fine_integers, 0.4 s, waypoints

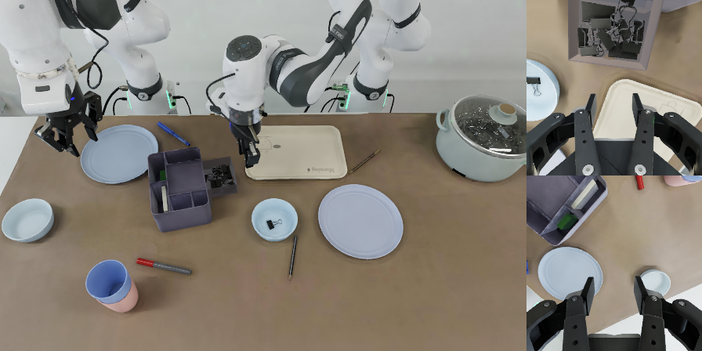R 529 -385 292, 1 -6 -100, 84 -53 4, 48. L 431 -45 115, 0 0 -100, -94 -33 0, 47. Camera 1041 -33 886, -58 3 -81, 3 100 2
52920,-38498,29164,27056,14879,-339,4845,43143,-4517,11527,25628,-18120,1,4697

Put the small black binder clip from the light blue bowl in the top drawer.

52902,-38509,29162,27060,14858,-341,4897,57539,2000,5952,25622,-18194,-37,4694
